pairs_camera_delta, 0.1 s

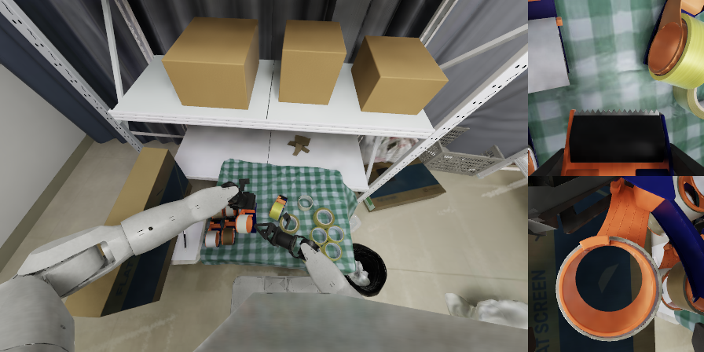R -16 229 762, -86 -25 44, 26 52 81, 89. L -72 139 844, 27 37 89, 96 -4 -28, 57. Base. Camera 1007, -1 -51 -86

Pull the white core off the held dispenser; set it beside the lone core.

R: position x=-1 y=-1 z=+0 rotation rx=+0.1 ry=+0.0 rz=+0.1 | L: position x=+0 y=+2 z=-1 rotation rx=+0.0 ry=-0.1 rz=-0.1 grip=-16 | base forward=+0 left=+0 turn_left=+0.0
